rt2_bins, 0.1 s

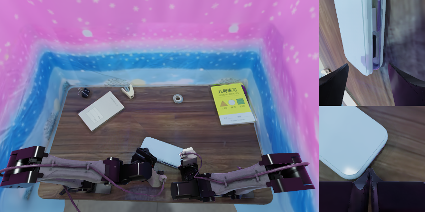R 95 -117 20, 79 25 -56, 32 -95 2, 0. L 118 59 54, 49 -49 -73, -71 26 -65, 62. Camera -90 -18 891, 49 2 -87, 3 -100 -1

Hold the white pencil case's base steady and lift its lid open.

0 128 128 128 128 128 128 255 128 128 128 128 128 128 75
